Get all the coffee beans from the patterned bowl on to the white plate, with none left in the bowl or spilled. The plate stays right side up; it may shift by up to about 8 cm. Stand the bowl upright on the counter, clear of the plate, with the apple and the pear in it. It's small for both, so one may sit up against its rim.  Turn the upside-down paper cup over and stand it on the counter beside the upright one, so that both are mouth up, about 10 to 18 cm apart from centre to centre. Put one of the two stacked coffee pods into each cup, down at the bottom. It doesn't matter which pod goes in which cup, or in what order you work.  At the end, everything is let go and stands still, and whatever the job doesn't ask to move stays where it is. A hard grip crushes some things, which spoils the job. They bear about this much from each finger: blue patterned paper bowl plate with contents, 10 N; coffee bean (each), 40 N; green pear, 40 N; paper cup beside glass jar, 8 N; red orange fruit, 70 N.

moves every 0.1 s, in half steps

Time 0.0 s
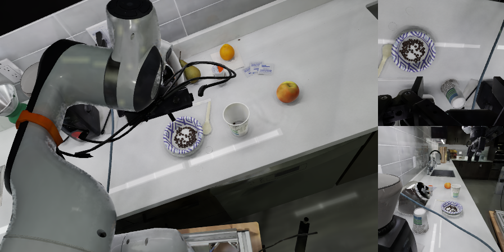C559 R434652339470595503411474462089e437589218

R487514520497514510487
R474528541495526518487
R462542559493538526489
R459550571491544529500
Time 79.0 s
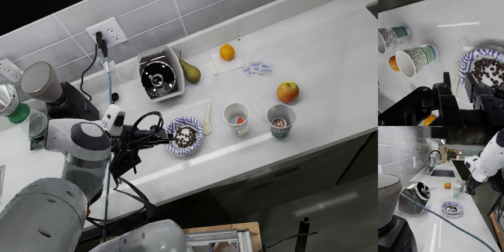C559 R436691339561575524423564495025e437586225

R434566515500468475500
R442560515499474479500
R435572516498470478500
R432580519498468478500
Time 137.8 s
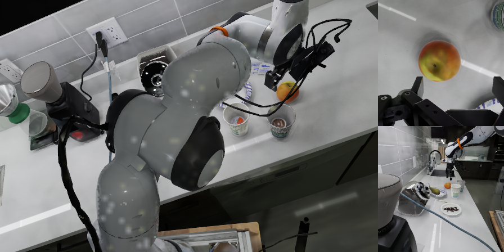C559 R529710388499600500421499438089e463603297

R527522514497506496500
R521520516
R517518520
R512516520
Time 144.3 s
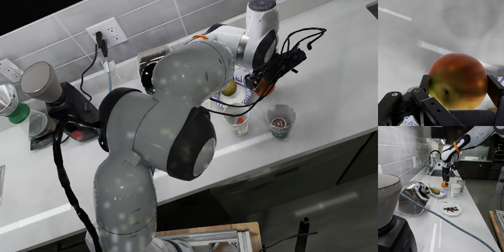C559 R511717394499600498418498443075e458603300

R408458481504506497490
R413458482504506497490
R435462482504504497490
R444464482
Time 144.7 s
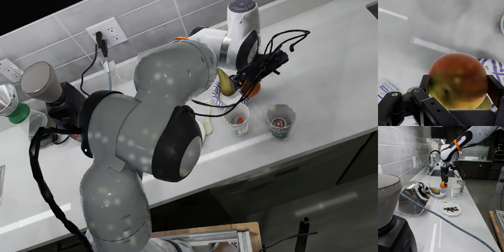C559 R501715394499600498417498445075e454599297

R454466485
R457468487
R459468488504504497490
R464470490504504497490
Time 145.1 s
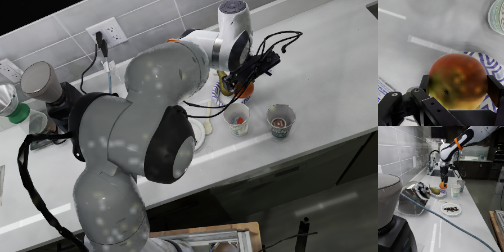C559 R494714393499600498416498446075e451597296

R469470491
R472470492
R473470491
R473470491
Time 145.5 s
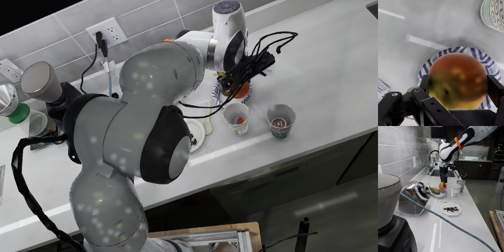C559 R491714393499600498416498446075e450596295

R478470491
R482472491
R489474492
R493474492
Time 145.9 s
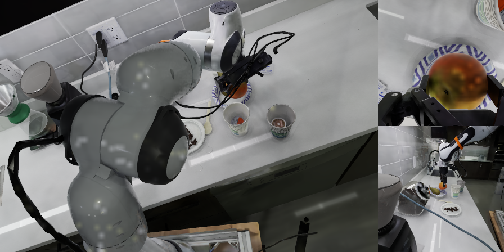C559 R489713393499600498416498446075e449595294

R493474492
R493474492
R493476492
R494482495
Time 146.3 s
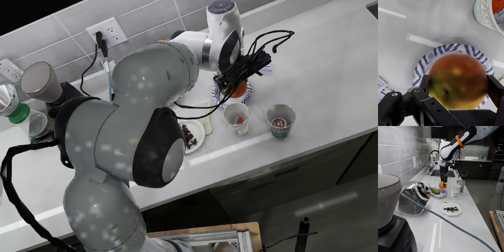C559 R489711393500600499416499446075e448594293

R497492496
hold
R502506501
R501506503
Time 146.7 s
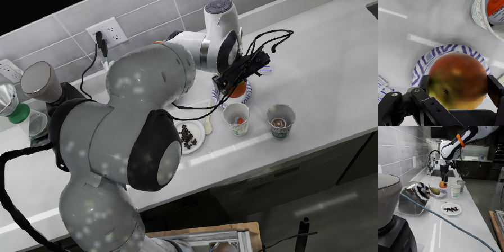C559 R488710391501600500415500447075e447593291

R500504504
R499502506
R499502506
R501502507
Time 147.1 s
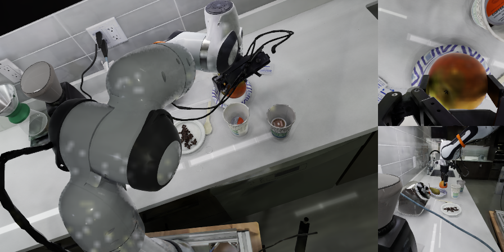C559 R488710391500600500415500447075e447593292

R502502505
R502502505
R502502505
R502502505
R502502505
R502502505
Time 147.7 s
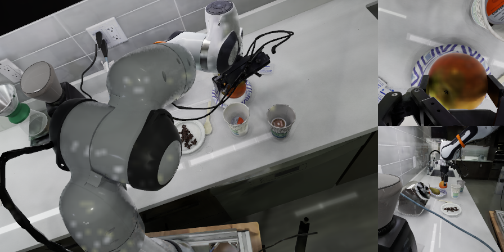C559 R488710392500600500415500447075e447593292

R502500505
hold
hold
hold
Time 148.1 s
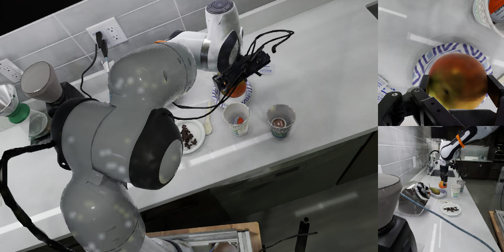C559 R488710392500600500415500447075e447593292

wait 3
R497520496
R496540495
R496556495
R497566496
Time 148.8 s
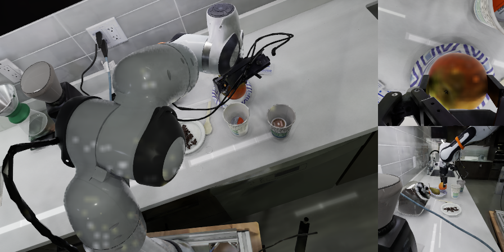C559 R488713392499600499415499447075e448594294

R498556495
R501544494
R500524491
R499514493
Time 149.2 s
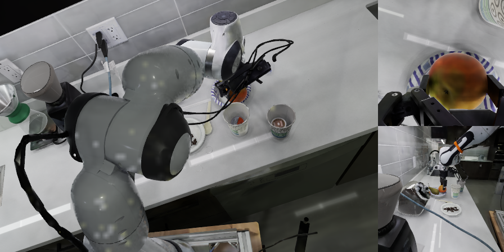C559 R488720393499600499415498447075e450597297

R497508492502500496514
R497508492502500496514
R498508490502500496514
R498508490499500497507
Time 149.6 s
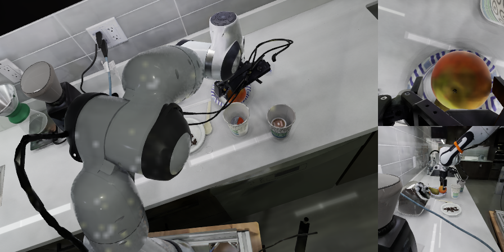C559 R488721393499600500415499447089e450597297

R499508488
R501504489
R502500492
R503498495
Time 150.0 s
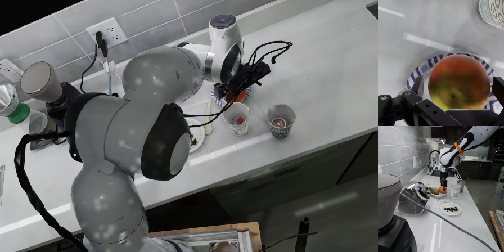C559 R488722392499600500415499447089e450597297

R502496496
R501494498
R499494497
R498494499
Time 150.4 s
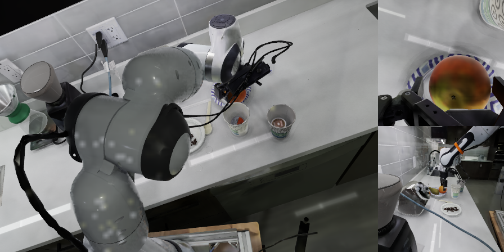C559 R488722392500600500415500447089e449596296

R499496497
R499468497
R499438497
R494410486
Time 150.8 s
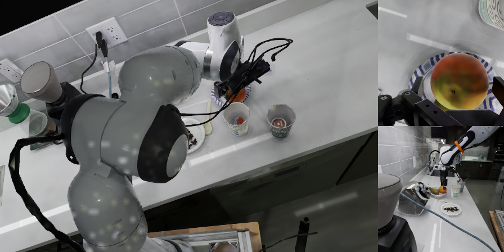C559 R488719392501600500415501447089e449596295

R486390475
R473380452
R462378430
R462416439
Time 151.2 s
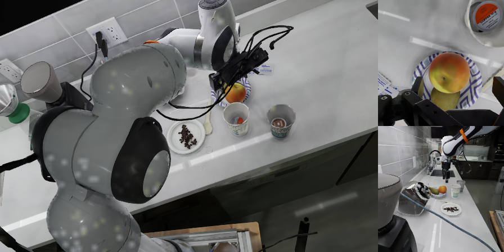C559 R487700387503600500415502447089e443589286

R468452458501500507500
R475484478501498507500
R482504491500498509500
R485510499500498509500
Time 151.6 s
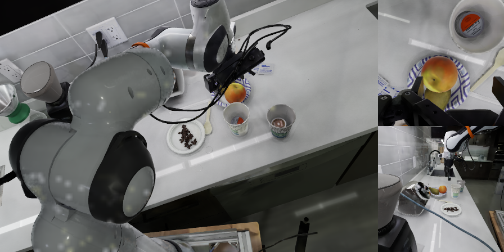C559 R485695382503600500415503448089e439586280

R487508504500498509500
R492504507501496507500
R497502505
R503502504
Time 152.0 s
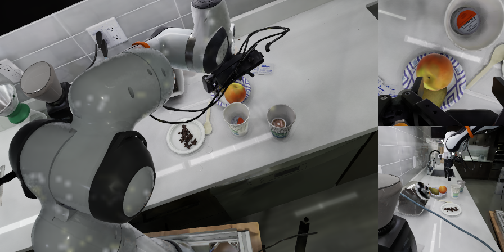C559 R483696382500600500415500447089e439586280

R503500504
R503500504
R502498505
R502498505
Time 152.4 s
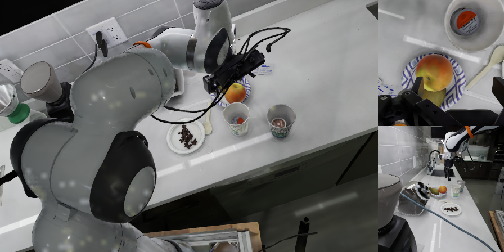C559 R484696382500600500415500447089e440586280

R502498505
R503498504
hold
hold
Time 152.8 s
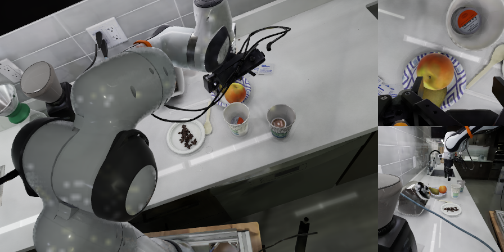C559 R484696383500600500415500447089e440586280

hold
hold
hold
hold
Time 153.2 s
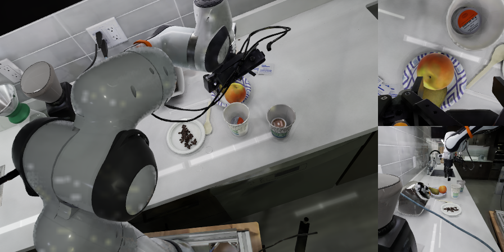C559 R484696383500600500415500447089e440586280

hold
hold
hold
hold
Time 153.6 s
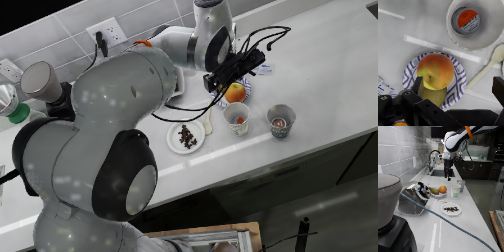C559 R484696383500600500415500447089e440586280

hold
hold
hold
hold
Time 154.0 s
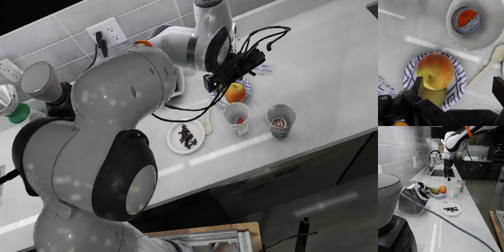C559 R484696383500600500415500447089e440586280

done
